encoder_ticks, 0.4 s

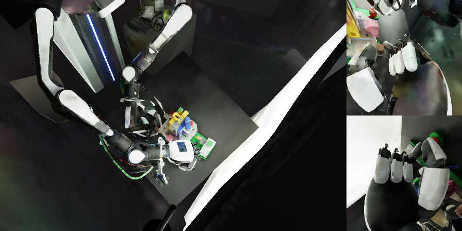R joints -31 -91 118 -58 41 -35, 618 -126 32, 3 28 -96, -54 -80 -25, 0, tips 38 85 65, 38 60 69, 22 74 5, 36 74 -9, 47 74 -25. L joints 33 -108 68 108 39 52, 451 -119 60, 65 32 -69, 33 -94 -12, 15, tips 43 -92 73, 42 -48 75, 28 -73 16, 41 -70 3, 56 -67 -11. Camera 691 -271 1244, -19 19 -96, 70 71 0
1699,1014,3393,1394,2519,1655,0,38,85,65,38,60,69,22,74,5,36,74,-9,47,74,-25,2418,814,2826,3274,2494,2641,15,43,-92,73,42,-48,75,28,-73,16,41,-70,3,56,-67,-11

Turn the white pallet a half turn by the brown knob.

1701,1009,3401,1364,2519,1679,0,38,85,65,38,60,70,22,74,5,36,74,-9,47,74,-25,2432,849,2786,3301,2475,2633,0,43,-92,73,42,-48,75,28,-73,16,41,-70,3,56,-67,-11
